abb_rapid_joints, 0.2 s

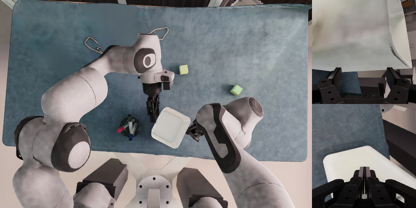R joints -12 1 18 -148 39 125 44, 351 -115 130, -31 49 -81, -84 26 47, 1. L joints 16 49 -37 -97 -6 83 24, 392 29 121, -88 -19 -44, -47 14 87, 64. Camera 365 20 1170, 8 1 -100, 12 -99 0
T_ROB_R: MoveAbsJ [-12.3,1.3,18.0,-147.9,38.9,124.5,43.8], vmax, fine, tool0;
T_ROB_R: g_MoveTo 1.3;
T_ROB_L: MoveAbsJ [16.3,48.9,-37.1,-97.0,-6.0,82.8,23.9], vmax, fine, tool0;
T_ROB_L: g_MoveTo 63.6;

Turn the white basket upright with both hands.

T_ROB_R: MoveAbsJ [-11.8,1.5,18.5,-147.1,40.4,124.3,44.0], vmax, fine, tool0;
T_ROB_R: g_MoveTo 0.3;
T_ROB_L: MoveAbsJ [15.7,50.1,-37.3,-96.5,-7.4,83.1,23.0], vmax, fine, tool0;
